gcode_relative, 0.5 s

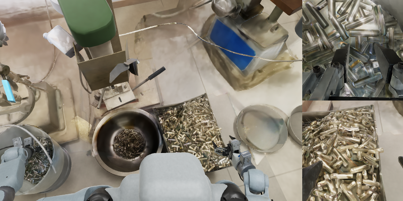R 303 -335 380, 79 21 -58, 25 -97 -1, 101. L 318 714 216, 34 8 -94, 31 -95 3, 34. Camera 0 46 1542, 42 -1 -91, -3 -100 0

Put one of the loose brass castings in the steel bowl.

T2 G91 G1 X7.5 Y2.5 Z-21.6 A0.4 B0.1 C-0.3 S21.5
